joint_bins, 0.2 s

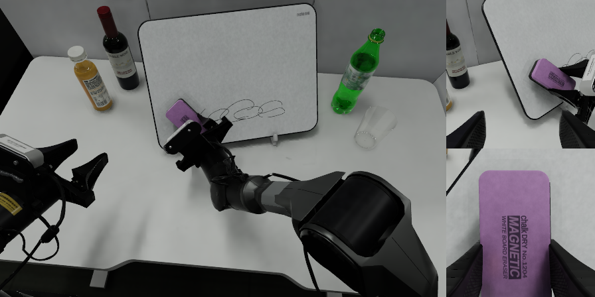R joints 53 125 -64 34 -39 -52, 402 72 106, 81 48 -33, 58 -66 47, 47. L joints -21 39 -13 -13 -4 13, 244 219 230, 89 -32 -33, -34 -94 1, 57. Camera 7 -38 685, 51 6 -86, 11 -99 0

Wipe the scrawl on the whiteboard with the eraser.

121 123 138 115 126 137 4 128 128 128 128 128 128 145
